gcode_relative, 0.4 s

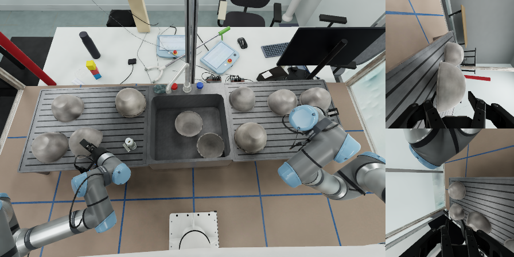R 490 -530 480, 31 -69 -66, 3 70 -72, 35. L 452 507 285, 55 71 -44, 27 35 90, 78. Camera 164 29 1186, 37 -3 -93, -3 -100 2

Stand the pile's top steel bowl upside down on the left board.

T1 G91 G1 X0.0 Y0.0 Z0.0 A0.0 B0.0 C0.0 S35.5
T2 G91 G1 X-11.1 Y-14.9 Z3.6 A-5.7 B4.4 C-0.1 S80.7
